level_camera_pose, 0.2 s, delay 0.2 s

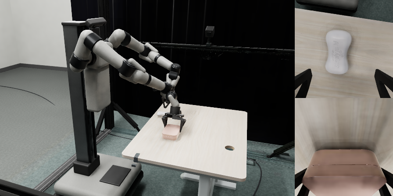R 148 699 1385, -10 95 -30, 94 0 -34, 86. L 125 640 1634, -19 98 1, 20 3 98, 90. Camera 724, 0 34 94, 100 0 0
R537675596490595470594500466086 L531660658481598501520503598090

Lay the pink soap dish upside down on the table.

R537676597489594467594500466079 L530661661485599503526501596090
